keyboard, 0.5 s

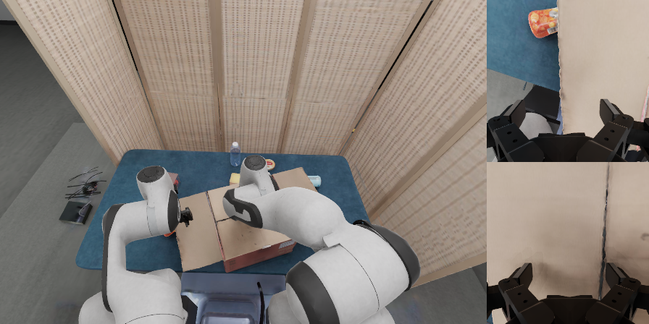R 33 888 494, -4 99 11, 30 12 -95, 85. L -243 814 346, -3 100 -3, 95 3 31, 85. Camera 1080, 1 78 63, 100 -2 0

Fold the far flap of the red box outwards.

R> a1 f2
